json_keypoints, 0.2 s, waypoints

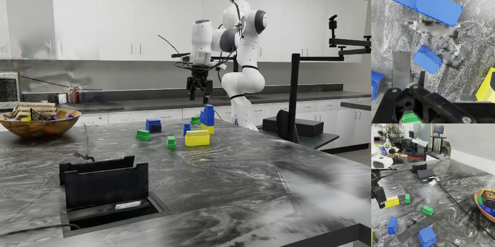R 454 61 155, -2 -5 -100, 19 98 -6, 88. Camera 1552 961 325, -73 -65 -18, -67 75 1
{"arm": {"points": [456.3, 67.4, 274.8, 443.5, 7.8, 158.1, 464.5, 113.9, 151.9]}}

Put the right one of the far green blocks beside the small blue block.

{"arm": {"points": [492.1, 36.6, 257.7, 469.1, -12.2, 137.6, 515.6, 85.7, 137.8]}}
